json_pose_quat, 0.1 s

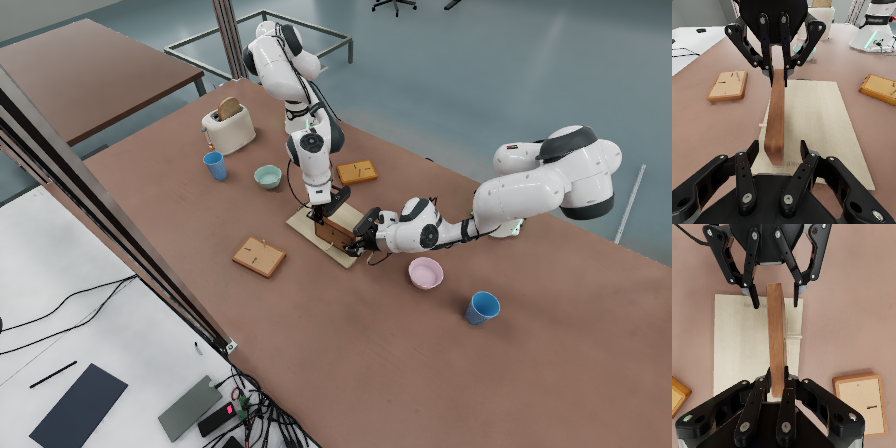R 473 14 128, -1 5 -100, 100 1 -1, 23. L 467 136 89, 1 -73 -68, -100 -1 0, 70. Camera 1017 493 1056, -48 -37 -80, -60 80 -1
{"right": {"position": [0.473, 0.014, 0.128], "rotation": [0.022, -0.702, -0.712, -0.015], "gripper": 0.023}, "left": {"position": [0.467, 0.136, 0.089], "rotation": [0.278, 0.652, -0.645, 0.285], "gripper": 0.070}}

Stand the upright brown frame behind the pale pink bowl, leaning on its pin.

{"right": {"position": [0.471, 0.014, 0.124], "rotation": [0.021, -0.701, -0.713, -0.011], "gripper": 0.000}, "left": {"position": [0.464, 0.139, 0.090], "rotation": [0.270, 0.655, -0.648, 0.278], "gripper": 0.029}}
